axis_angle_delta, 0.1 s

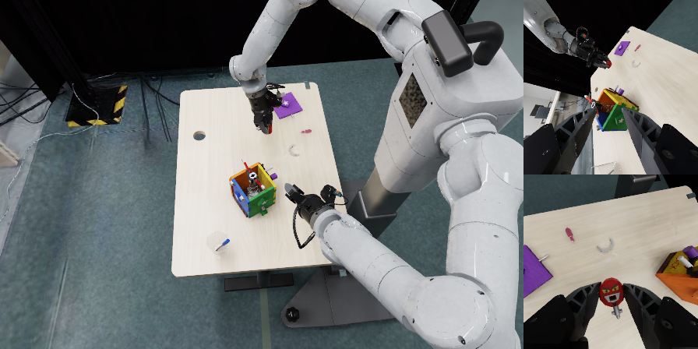R 347 -283 107, -24 25 -94, 37 92 15, 37. L 306 34 215, 32 -80 -51, -64 21 -74, 41. Camera 428 470 1071, -4 -50 -86, -100 9 0

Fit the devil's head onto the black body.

right position: -0.7 3.0 1.0; rotation: 0.15 0.33 -0.93 9.0; gripper: 0.0
left position: -1.0 0.1 0.4; rotation: 0.56 -0.61 -0.56 8.9; gripper: 4.2
